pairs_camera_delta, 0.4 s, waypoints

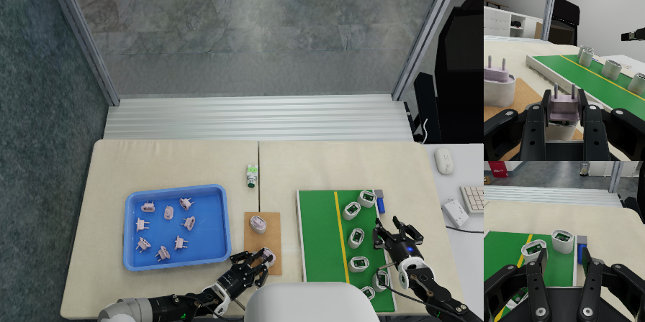R 428 179 1189, -9 -57 82, 99 -9 4, 49. L 72 285 1211, 75 -52 41, 66 48 -58, 31. Camera 1266, -1 -50 -87

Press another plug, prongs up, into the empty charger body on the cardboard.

R: position x=+0 y=+0 z=+0 grip=+1 | L: position x=-6 y=-3 z=+9 rotation rx=+2.1 ry=-1.7 rz=+1.0 grip=-15
